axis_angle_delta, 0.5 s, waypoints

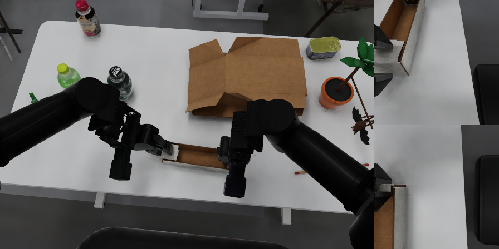R 411 -80 26, 0 1 -100, 0 100 1, 9. L 412 112 39, 0 -54 -84, -1 84 -54, 34. Camera 140 4 896, 39 6 -92, 15 -99 0

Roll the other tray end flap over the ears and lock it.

right position: 0.1 0.0 0.0; rotation: -0.93 0.27 -0.25 0.3; gripper: 0.2
left position: 0.0 -1.2 -0.6; rotation: 1.00 -0.01 -0.04 20.6; gripper: 3.4
